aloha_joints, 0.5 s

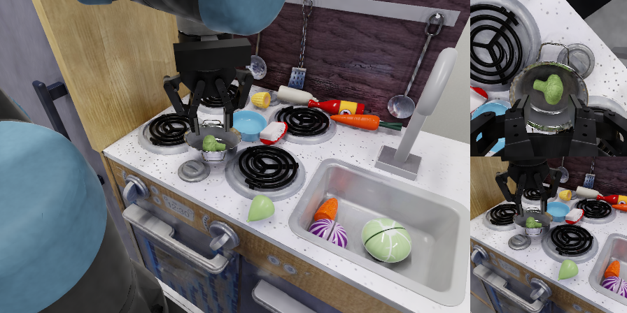R joints -190 -102 146 -134 -90 124, 310 81 68, 0 0 -100, -71 70 0, 42. Camera -17 -189 356, 63 43 -65, 56 -83 -1
[-3.322, -1.785, 2.554, -2.336, -1.567, 2.172, 0.49]

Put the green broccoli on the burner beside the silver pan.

[-3.343, -1.693, 2.614, -2.489, -1.567, 2.152, 0.49]
